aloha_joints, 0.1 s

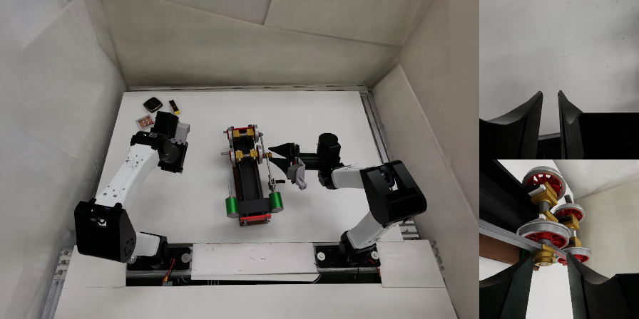R joints 15 93 32 45 -67 -77, 315 -73 145, 11 99 -11, 49 4 87, 38. L joints -12 78 63 -53 1 1, 269 252 141, 37 -8 -93, -21 -98 0, 18. Camera -178 44 953, 51 0 -86, -1 -100 0
[-0.207, 1.355, 1.098, -0.927, 0.012, 0.012, 0.19, 0.266, 1.630, 0.552, 0.783, -1.170, -1.338, 0.40]

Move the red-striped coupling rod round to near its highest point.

[-0.207, 1.355, 1.098, -0.927, 0.012, 0.012, 0.20, 0.224, 1.579, 0.536, 0.686, -1.212, -1.377, 0.40]
